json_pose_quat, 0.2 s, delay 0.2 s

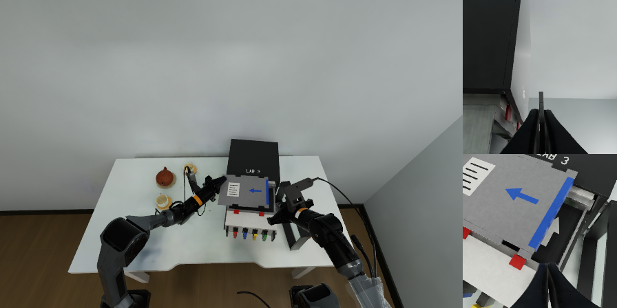R 263 -218 276, 62 26 -74, 38 -92 0, 0. L 421 -19 209, 68 -74 0, 4 4 100, 3. Camera -51 -34 945, 64 -2 -77, -3 -100 1
{"right": {"position": [0.263, -0.218, 0.276], "rotation": [0.072, -0.916, -0.183, -0.350], "gripper": 0.000}, "left": {"position": [0.421, -0.019, 0.209], "rotation": [0.665, 0.651, 0.277, 0.238], "gripper": 0.003}}

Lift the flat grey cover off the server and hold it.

{"right": {"rotation": [0.072, -0.916, -0.182, -0.350], "gripper": 0.001}, "left": {"position": [0.458, -0.020, 0.213], "rotation": [0.658, 0.645, 0.289, 0.260], "gripper": 0.000}}
